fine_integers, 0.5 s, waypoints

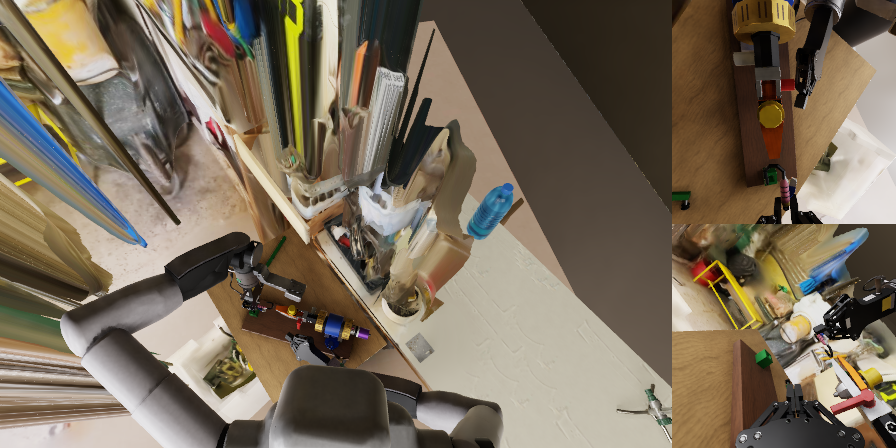R 279 152 34, 55 83 5, 45 -35 82, 0. L 349 249 104, -19 3 -98, -95 25 19, 9. Camera 37 12 1202, 47 2 -88, 5 -100 1
27888,15186,3382,-12093,-17837,-22688,0,34885,24892,10355,18316,-23796,-2014,939

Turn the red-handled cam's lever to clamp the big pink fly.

28080,14008,3801,-6384,-25084,-25860,0,34839,24831,10348,18307,-23770,-2022,0
